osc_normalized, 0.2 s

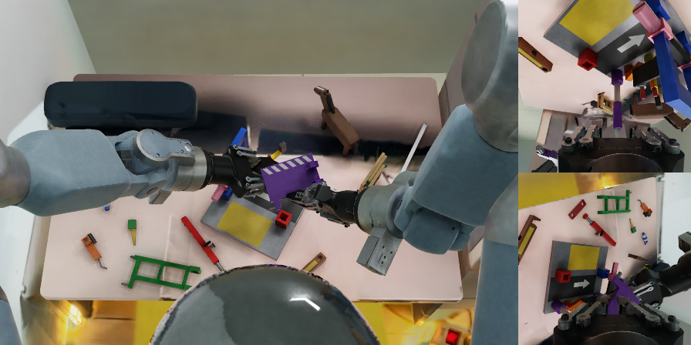R 436 -100 198, 47 54 -70, 26 67 69, 14. L 511 -92 138, 13 -80 -59, 98 18 -2, 32. Camera 5 8 1215, 43 -5 -90, -11 -99 0

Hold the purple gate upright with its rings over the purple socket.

[-0.004, -0.073, 0.003, -0.113, 0.000, 0.199, 1.00, 0.016, -0.005, 0.020, -0.012, -0.004, -0.014, 0.39]
